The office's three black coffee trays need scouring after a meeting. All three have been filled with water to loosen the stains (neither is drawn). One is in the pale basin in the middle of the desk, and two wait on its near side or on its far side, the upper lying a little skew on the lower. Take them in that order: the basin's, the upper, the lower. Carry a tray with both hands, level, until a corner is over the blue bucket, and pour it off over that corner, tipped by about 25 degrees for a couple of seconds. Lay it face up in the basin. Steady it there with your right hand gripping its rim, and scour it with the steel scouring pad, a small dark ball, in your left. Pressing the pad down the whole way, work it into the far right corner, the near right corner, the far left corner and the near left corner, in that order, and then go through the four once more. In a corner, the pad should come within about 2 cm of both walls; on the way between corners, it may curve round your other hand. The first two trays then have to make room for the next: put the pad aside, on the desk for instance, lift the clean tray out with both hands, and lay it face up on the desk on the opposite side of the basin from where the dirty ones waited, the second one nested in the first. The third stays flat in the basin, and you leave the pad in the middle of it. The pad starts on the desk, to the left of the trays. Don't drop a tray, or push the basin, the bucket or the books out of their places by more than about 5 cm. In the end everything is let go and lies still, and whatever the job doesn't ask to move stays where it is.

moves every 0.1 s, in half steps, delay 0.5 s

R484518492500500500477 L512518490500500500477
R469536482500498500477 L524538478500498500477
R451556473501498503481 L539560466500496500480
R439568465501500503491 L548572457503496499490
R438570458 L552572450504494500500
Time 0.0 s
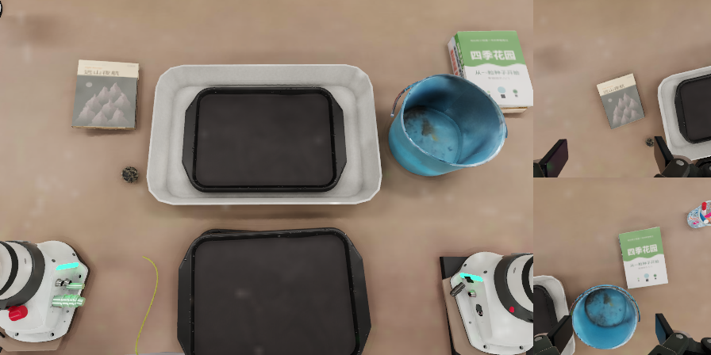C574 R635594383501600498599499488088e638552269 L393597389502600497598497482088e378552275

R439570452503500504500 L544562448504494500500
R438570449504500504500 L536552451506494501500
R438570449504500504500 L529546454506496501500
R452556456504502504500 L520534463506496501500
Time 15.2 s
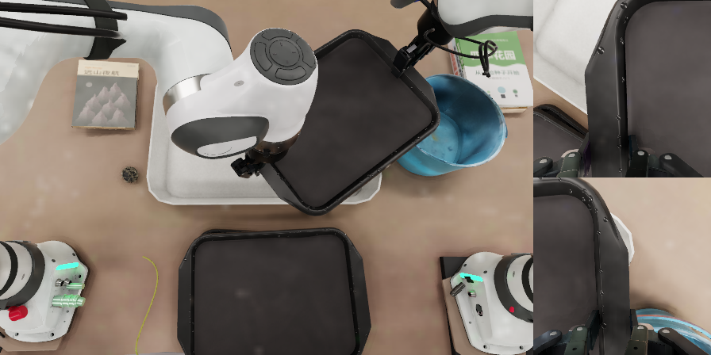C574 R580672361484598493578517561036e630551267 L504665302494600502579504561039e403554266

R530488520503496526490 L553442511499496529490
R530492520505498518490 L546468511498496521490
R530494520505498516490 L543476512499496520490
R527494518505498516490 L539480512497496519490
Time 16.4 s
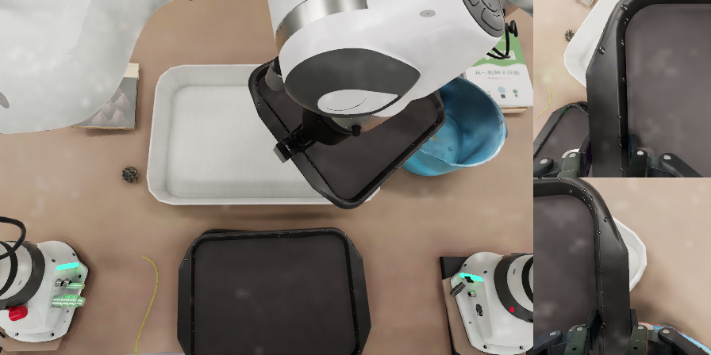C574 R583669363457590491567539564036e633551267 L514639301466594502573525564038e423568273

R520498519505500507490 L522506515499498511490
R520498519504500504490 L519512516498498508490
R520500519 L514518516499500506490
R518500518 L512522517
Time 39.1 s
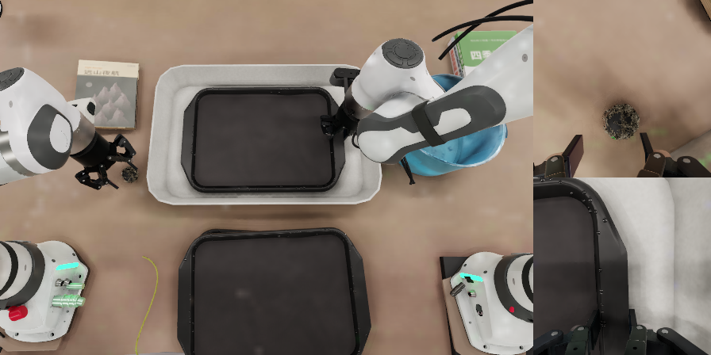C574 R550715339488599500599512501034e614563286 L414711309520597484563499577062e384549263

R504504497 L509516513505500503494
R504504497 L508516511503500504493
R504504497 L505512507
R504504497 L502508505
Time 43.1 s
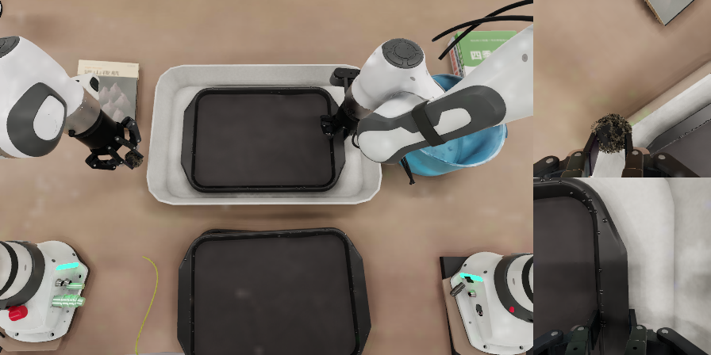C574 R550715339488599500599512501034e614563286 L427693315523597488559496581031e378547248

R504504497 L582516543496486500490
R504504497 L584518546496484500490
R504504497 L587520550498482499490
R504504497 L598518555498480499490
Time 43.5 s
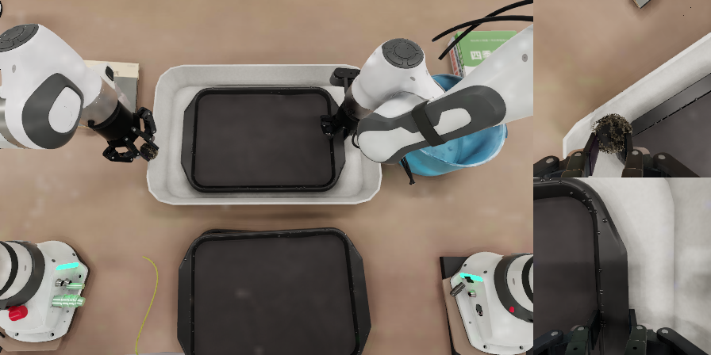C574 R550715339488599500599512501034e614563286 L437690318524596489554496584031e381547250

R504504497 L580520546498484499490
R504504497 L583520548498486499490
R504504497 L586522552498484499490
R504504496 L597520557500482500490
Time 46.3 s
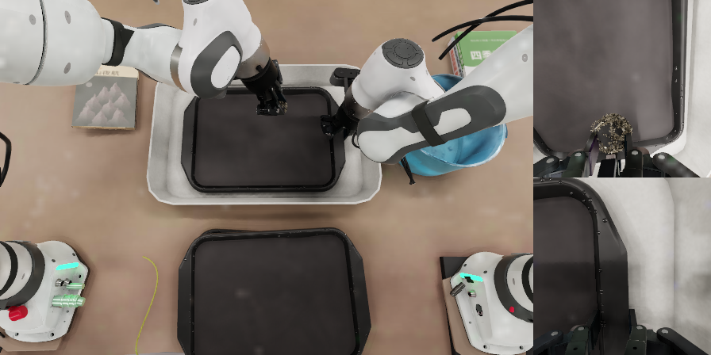C574 R550715339488599500599512501034e614563286 L514688348537593497513498599031e413567287

R504504496 L558564553499488506490
R504504496 L548582548501490507490
R504504496 L538598545501490507490
R504504496 L526594542501492507490
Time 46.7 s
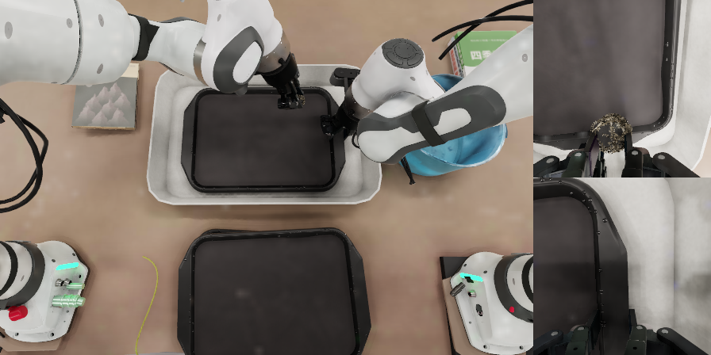C574 R550715339488599500599512501034e614563286 L524689353539592499506499600030e419573289

R504504496 L519596538504494506490
R504504496 L512592535504494506490
R504504496 L508582533506494505490
R504504496 L505574534506494505490
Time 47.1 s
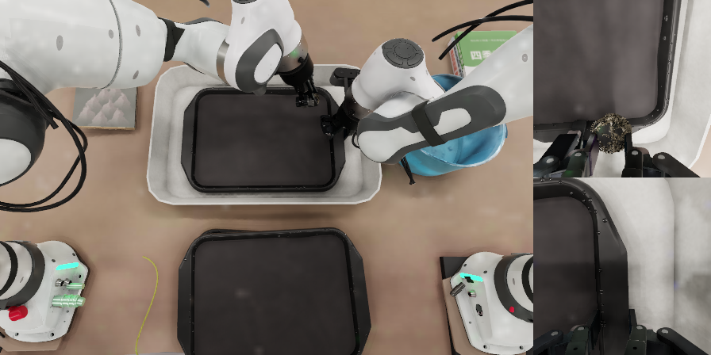C574 R550715339488599500599512501034e614563286 L534694356540592499501500600030e425582292

R504504496 L506568537506496505490
R504504496 L508564538506496505490
R504504496 L509560545507496504490
R504504496 L512558548506496505490
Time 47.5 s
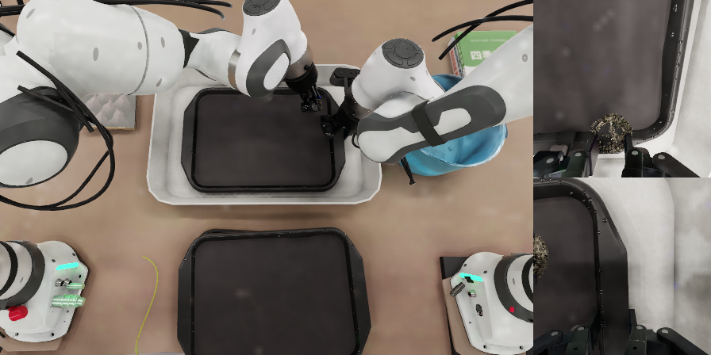C574 R550715339488599500599512501034e614563286 L536703358539592498500502600030e429589295

R504504496 L513556551506496505490
R504504496 L511554550506498505490
R504504496 L507552544505498507490
R504504496 L501548534505498509490
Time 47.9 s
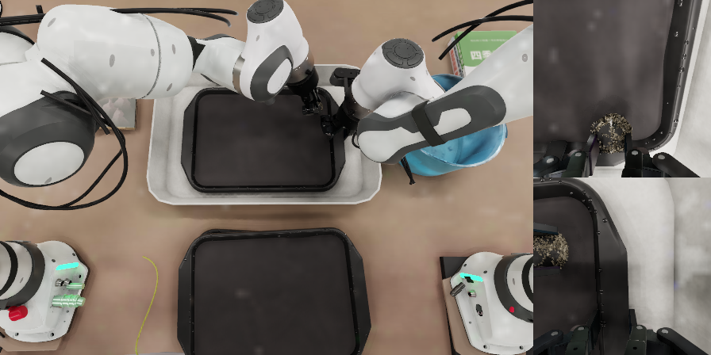C574 R550715339488599500599512501034e614563286 L538708359539592498500502600030e431594296

R504504496 L499546533503498508490
R504504496 L498546530503498508490
R504504496 L499546533503498508490
R504504496 L497548532503498508490
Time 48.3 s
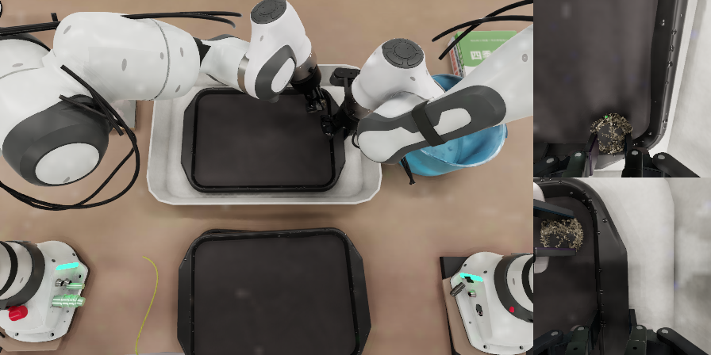C574 R550715339488599500599512501034e614563286 L541711363540592500499501600030e433598298

R504504496 L495546529505498509490
R504504496 L492544525505498509490
R504504496 L489542522504498511490
R504504496 L488540521502498510490
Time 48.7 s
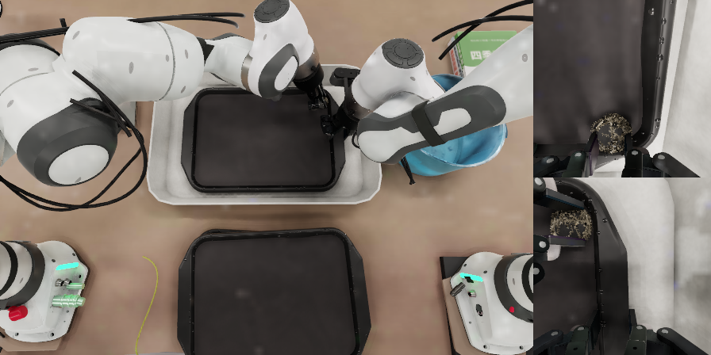C574 R550715339488599500599512501034e614563286 L542712365540591500499500600030e434602299

R504504496 L487540518502498510490
R504504496 L487540518503496508490
R504504496 L488538516503498508490
R504504496 L488534512504498506490
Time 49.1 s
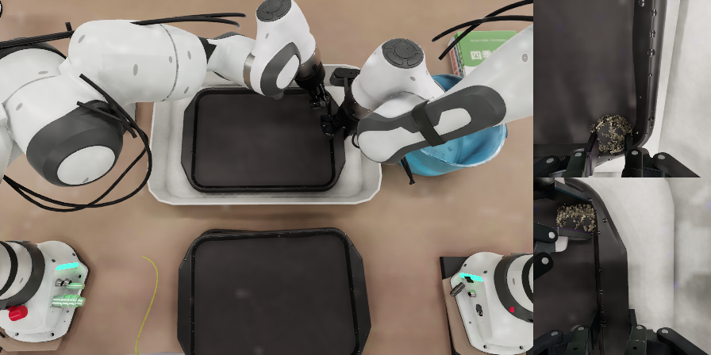C574 R550715339488599500599512501034e614563286 L543713367541591500499500600030e434604299

R503504495 L488534512502498505490
R503504495 L471534490
R503504495 L454534471
R503504495 L435534446
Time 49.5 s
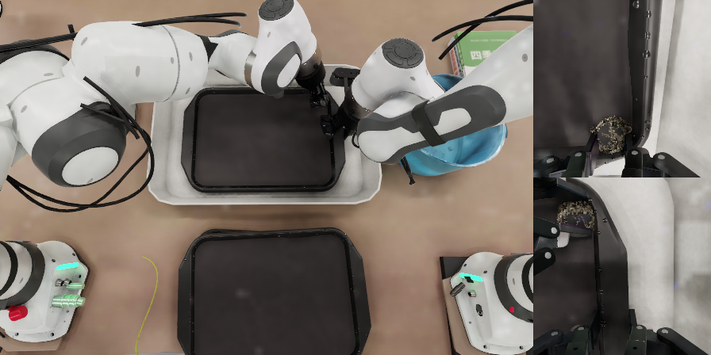C574 R550715339488599500599512501034e614563286 L543714368539592500499500600030e434606300

R503504495 L421532421502500505490
R503504495 L406532398498500508490
R503504495 L411534405496502509490
R503504495 L415534393496502509490
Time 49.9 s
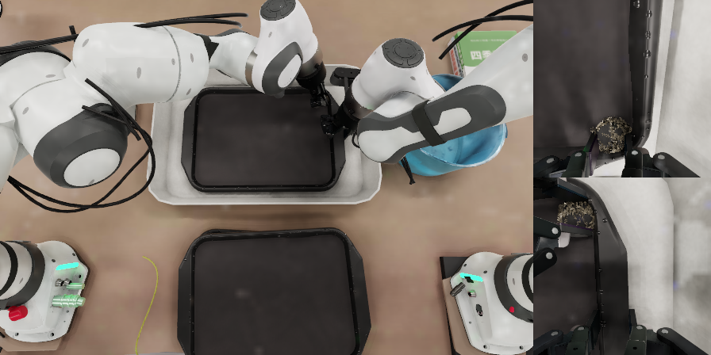C574 R550715339488599500599512501034e614563286 L543714368539592501499500600030e435605299

R503504495 L421534385496502509490
R503504495 L424534373496502509490
R503504495 L432534386496502509490
R503504495 L439534380495502506490
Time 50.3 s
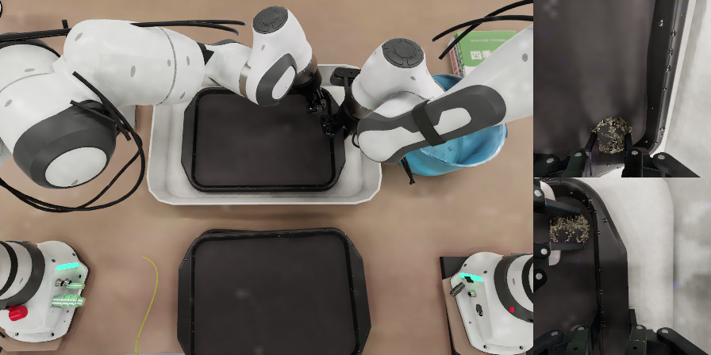C574 R550715339488599500599512501034e614563286 L540714363539592504497497600030e433599297

R503504495 L447534378495502506490
R503504495 L452534371495500506490
R503504495 L455534388495500506490
R503504495 L466536387495500506490
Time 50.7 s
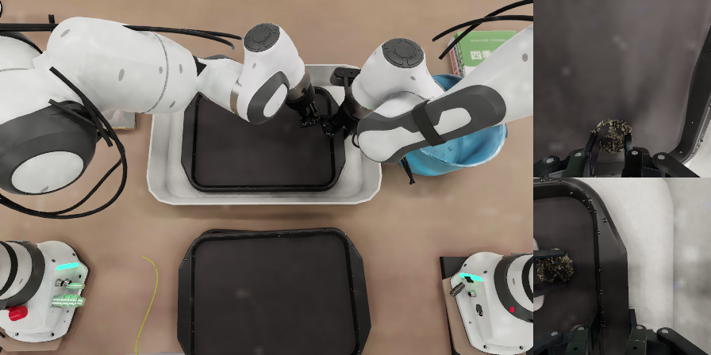C574 R550715339488599500599512501034e614563286 L536714353538592504497497600030e432591293

R503504495 L476536386496498504490
R503504495 L485536381
R503504495 L483536395
R503504495 L492536398497498505490
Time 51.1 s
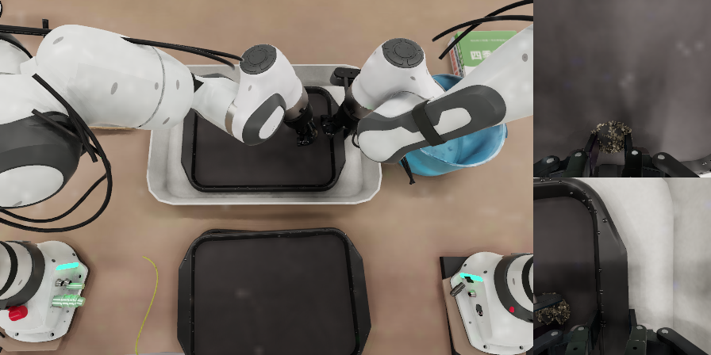C574 R550715339488599500599512501034e614563286 L534714340538592503499497600030e432586289

R503504495 L501538403497498505490
R503504495 L497536420497498505490
R503504495 L497536429
R503504495 L495536442
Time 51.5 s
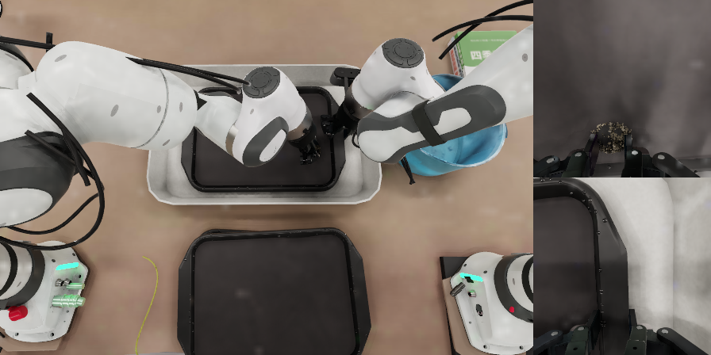C574 R550715339488599500599512501034e614563286 L537714328539592503499498600030e433584284

R503504495 L496536449
R503504495 L500536451
R503504495 L503536453
R503504495 L505536453
